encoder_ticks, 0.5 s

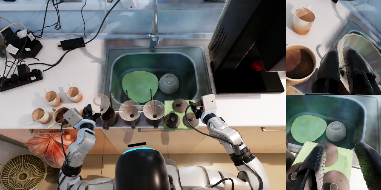R joints 23 -74 -31 -33 93 36 -17, 287 -253 159, 87 11 -48, 12 -99 -1, 39. L joints -14 49 9 -40 -109 25 72, 323 203 172, 91 8 -40, 29 -82 50, 8. Camera 11 -5 862, 44 -4 -90, -14 -99 -3
2313,1205,1701,1671,3104,2457,1860,39,1889,2609,2149,1590,813,2327,2870,8

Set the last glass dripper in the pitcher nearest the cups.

2313,1205,1701,1671,3104,2457,1860,39,1930,2581,2125,1558,860,2331,2840,0
